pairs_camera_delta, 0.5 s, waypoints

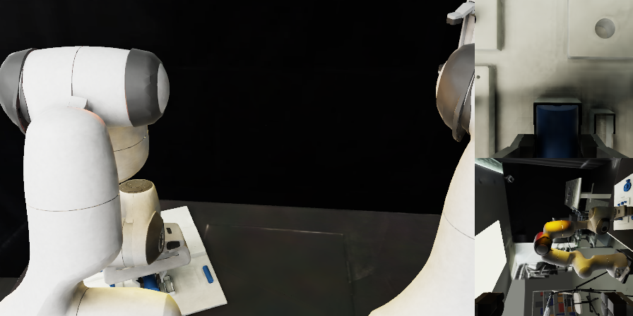R 370 -197 795, -92 29 -25, 10 82 57, 78. L -209 294 1096, 0 84 54, 94 -19 29, 31. Camera 880, 0 -84 -54

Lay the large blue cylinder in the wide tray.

R: position x=+0 y=+0 z=+0 | L: position x=+0 y=-1 z=+1 rotation rx=+0.3 ry=+0.3 rz=+0.2 grip=+14
